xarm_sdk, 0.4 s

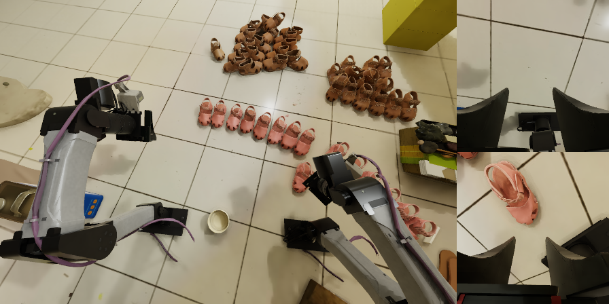R 157 -284 122, 30 -26 -92, -70 -72 -3, 47. L 278 350 228, 45 0 -89, -1 -100 0, 68. Camera 57 4 728, 34 7 -94, 9 -100 -4
right.set_servo_cartesian([157.3, -283.6, 121.8, -178.2, -23.5, -44.9])
right.set_gripper_position(464)
left.set_servo_cartesian([277.8, 349.6, 228.4, -180.0, -26.8, -0.6])
left.set_gripper_position(665)

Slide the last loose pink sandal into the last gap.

right.set_servo_cartesian([148.1, -275.7, 113.6, -180.6, -29.0, -28.6])
right.set_gripper_position(418)
left.set_servo_cartesian([277.8, 349.5, 228.7, -180.0, -26.9, -0.7])
left.set_gripper_position(672)
